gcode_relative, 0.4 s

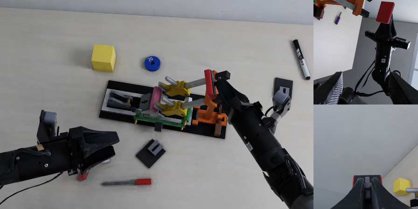R 349 -123 290, 84 54 -2, 18 -32 -93, 9. L 189 101 305, 40 -87 -28, 20 -22 96, 55. Camera -1 -14 951, 40 4 -91, 10 -99 0

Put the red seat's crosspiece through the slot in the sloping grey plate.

T1 G91 G1 X-38.2 Y37.4 Z-0.3 A8.0 B4.1 C5.5 S0.0
T2 G91 G1 X-0.6 Y0.0 Z0.1 A0.0 B0.0 C0.0 S55.7
